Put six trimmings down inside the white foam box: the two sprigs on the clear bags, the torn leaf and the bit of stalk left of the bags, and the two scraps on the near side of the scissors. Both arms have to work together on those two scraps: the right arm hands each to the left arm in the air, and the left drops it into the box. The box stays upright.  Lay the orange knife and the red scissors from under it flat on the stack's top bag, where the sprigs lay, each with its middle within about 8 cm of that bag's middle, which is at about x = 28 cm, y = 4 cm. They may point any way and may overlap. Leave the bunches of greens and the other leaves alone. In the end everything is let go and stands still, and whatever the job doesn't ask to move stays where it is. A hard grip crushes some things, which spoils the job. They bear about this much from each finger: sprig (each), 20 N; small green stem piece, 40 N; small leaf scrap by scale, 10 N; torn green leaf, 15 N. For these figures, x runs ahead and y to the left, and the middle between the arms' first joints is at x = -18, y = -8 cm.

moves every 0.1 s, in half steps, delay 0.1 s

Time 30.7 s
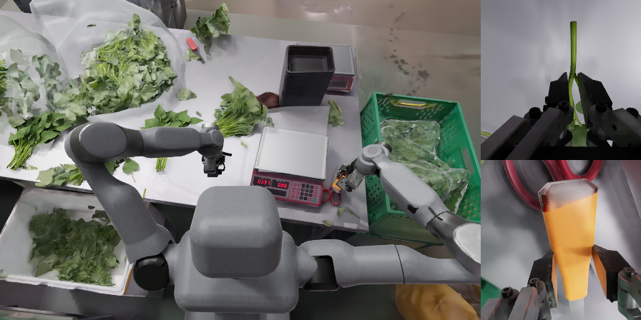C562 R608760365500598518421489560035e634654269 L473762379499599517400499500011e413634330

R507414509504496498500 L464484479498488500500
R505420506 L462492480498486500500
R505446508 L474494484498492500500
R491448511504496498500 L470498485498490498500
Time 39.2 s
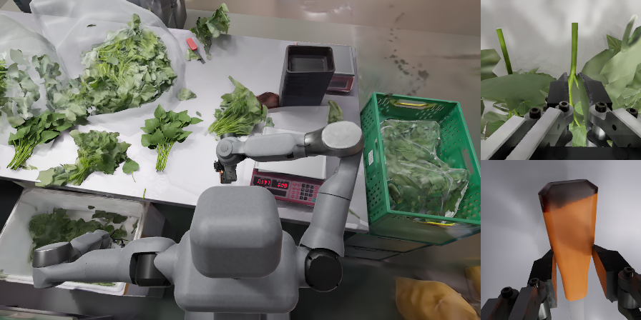C562 R481767377485597521402489482035e577661349 L337870308483599505472500404011e363713271

R500500500500500500516 L500500500500502500516
R500500500500500500516 L500500500500502500516
R502502500500500500512 L500500500500500500512
hold
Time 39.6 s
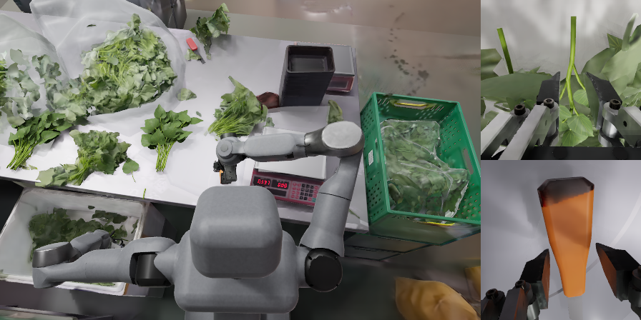C562 R481767377485597522402489482047e577661349 L337870308483598505471500404024e363712271

hold
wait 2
L500478498
L502456498
R500478498 L504426498
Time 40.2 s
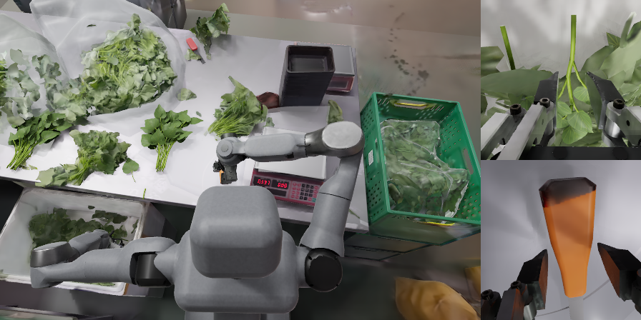C562 R482767377486597522402489482049e577661349 L337867308483598505472500404026e362709271

R502456496 L512408501
R504426502500508500500 L512394501
R508412501498518498500 L516392500
R509410507498528500500 L518390500
